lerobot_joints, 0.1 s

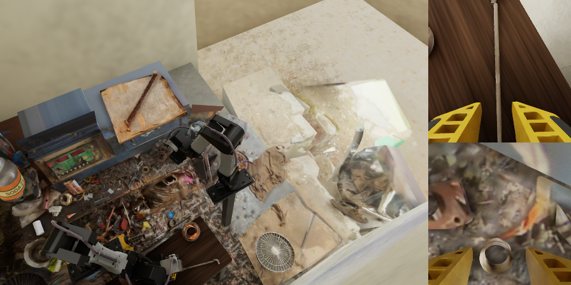R joints 26 90 23 12 4 -3, 282 -184 16, 54 19 -82, 43 -90 8, 51. L joints -135 93 22 12 -16 -24, -176 68 7, -16 -56 -81, -96 29 0, 29. Camera -398 6 1256, 44 -26 -86, -50 -86 0
{"right_j1.pos": 25.8, "right_j2.pos": 90.4, "right_j3.pos": 23.0, "right_j4.pos": 12.0, "right_j5.pos": 4.4, "right_j6.pos": -2.5, "right_grip.pos": 54, "left_j1.pos": -135.4, "left_j2.pos": 93.0, "left_j3.pos": 22.2, "left_j4.pos": 12.4, "left_j5.pos": -15.7, "left_j6.pos": -24.1, "left_grip.pos": 31}

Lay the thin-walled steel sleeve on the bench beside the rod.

{"right_j1.pos": 25.6, "right_j2.pos": 90.7, "right_j3.pos": 23.4, "right_j4.pos": 11.9, "right_j5.pos": 3.7, "right_j6.pos": -2.8, "right_grip.pos": 53, "left_j1.pos": -135.4, "left_j2.pos": 93.0, "left_j3.pos": 22.2, "left_j4.pos": 12.4, "left_j5.pos": -15.7, "left_j6.pos": -24.1, "left_grip.pos": 32}
